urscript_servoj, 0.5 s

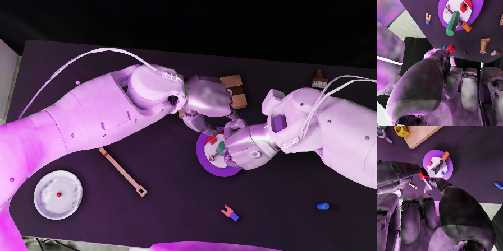R joints 129 -23 -55 94 -141 -53 25, 404 -39 193, 36 29 -89, 59 -81 -3, 1, tips -39 -90 192, -39 -99 193, -24 -78 97, -4 -79 90, 16 -86 80. L joints 112 -31 -36 85 -77 -5 32, 433 -12 218, -25 -35 -90, 59 -80 15, 12, tips -40 89 191, -40 107 190, -24 82 99, -5 83 92, 16 87 82. Camera 238 50 953, 26 3 -97, 11 -99 0
servoj([2.2602, -0.4066, -0.9665, 1.6484, -2.4610, -0.9196, 0.4355]) # right
rq_move(252) # right
set_thumb([-0.039, -0.090, 0.192]) # right
set_index([-0.039, -0.099, 0.193]) # right
set_middle([-0.024, -0.078, 0.097]) # right
set_ring([-0.004, -0.079, 0.090]) # right
set_little([0.016, -0.086, 0.080]) # right
servoj([1.9551, -0.5471, -0.6293, 1.4902, -1.3375, -0.0895, 0.5542]) # left
rq_move(225) # left
set_thumb([-0.040, 0.089, 0.191]) # left
set_index([-0.040, 0.107, 0.190]) # left
set_middle([-0.024, 0.082, 0.099]) # left
set_ring([-0.005, 0.083, 0.092]) # left
set_little([0.016, 0.087, 0.082]) # left

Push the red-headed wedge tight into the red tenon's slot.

rq_move(255) # right
servoj([1.9419, -0.5843, -0.6313, 1.5354, -1.3400, -0.1448, 0.5008]) # left
rq_move(177) # left
set_thumb([-0.044, 0.082, 0.194]) # left
set_index([-0.042, 0.116, 0.194]) # left
